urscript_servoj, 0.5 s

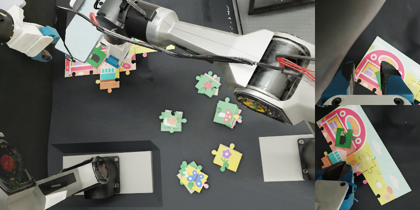R joints 58 125 -109 3 57 135, 297 186 43, 19 31 -93, 83 -56 -2, 0. L joints 17 87 -70 0 63 120, 335 345 76, 29 4 -96, 51 -85 12, 49. Camera 1 0 703, 23 14 -96, -9 -98 -16
servoj([1.0122, 2.1733, -1.9041, 0.0581, 0.9936, 2.3546]) # right
rq_move(255) # right
servoj([0.2955, 1.5260, -1.2223, 0.0038, 1.0930, 2.0908]) # left
rq_move(161) # left

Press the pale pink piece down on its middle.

servoj([1.0126, 2.2442, -1.9074, 0.0408, 1.0011, 2.3613]) # right
rq_move(162) # left
